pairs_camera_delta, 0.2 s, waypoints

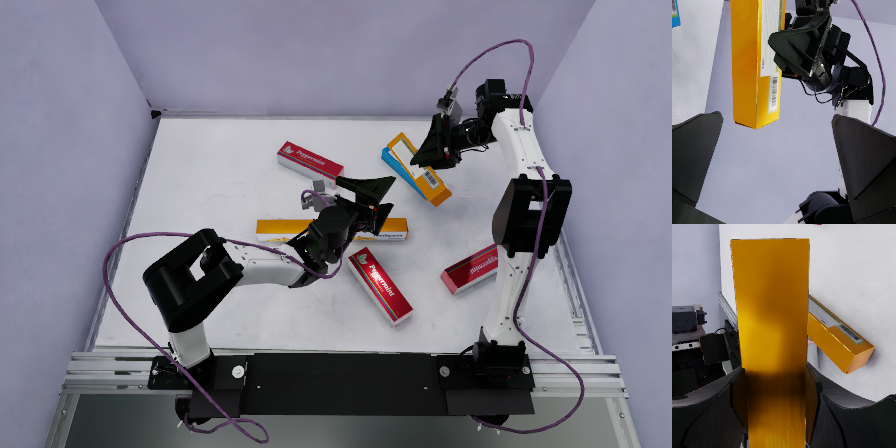R 192 -145 956, -84 14 52, 54 24 81, 37. L 108 -65 879, 51 -72 47, -5 -57 -82, 86. Camera 960, -1 -49 -87

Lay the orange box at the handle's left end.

R: position x=-32 y=+2 z=-63 rotation rx=-10.7 ry=-9.0 rz=+6.3 grip=-7 | L: position x=+6 y=+11 z=-30 rotation rx=+4.8 ry=+12.5 rz=-7.1 grip=-1
